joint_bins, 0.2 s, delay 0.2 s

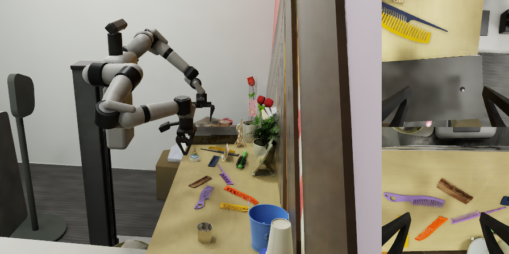R joints -3 73 -5 -141 -24 -51 -91, 311 -180 172, 2 2 -100, 2 100 2, 89. L joints -43 89 -65 -109 12 -3 -49, 331 318 126, 4 -36 -93, -100 -4 -3, 89. Camera 497 -1751 841, -10 93 -34, 99 11 0

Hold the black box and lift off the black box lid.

128 128 128 128 128 128 128 252 139 123 138 155 135 106 123 252
